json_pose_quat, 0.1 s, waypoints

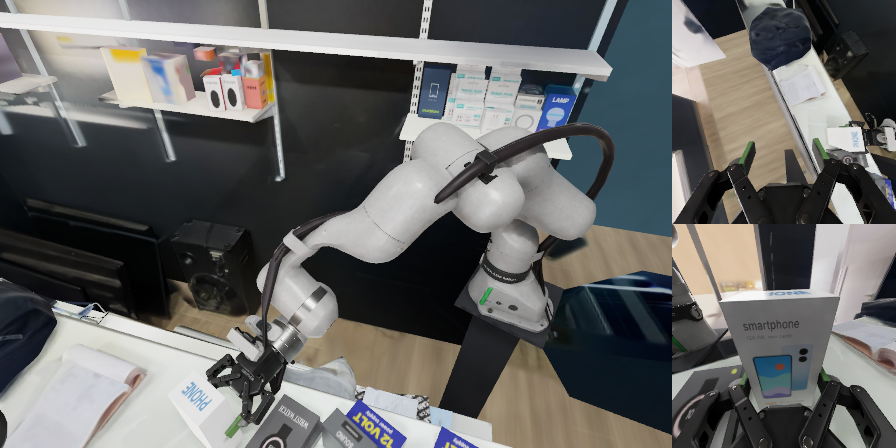R 327 254 77, 4 98 -19, 100 -5 0, 90. L 354 533 394, 51 -2 -86, 1 -100 2, 91. Camera -55 363 814, 47 -62 -63, -80 -60 0
{"right": {"position": [0.327, 0.254, 0.077], "rotation": [0.438, -0.559, -0.534, -0.459], "gripper": 0.090}, "left": {"position": [0.354, 0.533, 0.394], "rotation": [0.010, 0.964, 0.007, 0.266], "gripper": 0.091}}

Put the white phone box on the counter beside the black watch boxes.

{"right": {"position": [0.329, 0.261, 0.068], "rotation": [0.446, -0.550, -0.536, -0.459], "gripper": 0.049}}
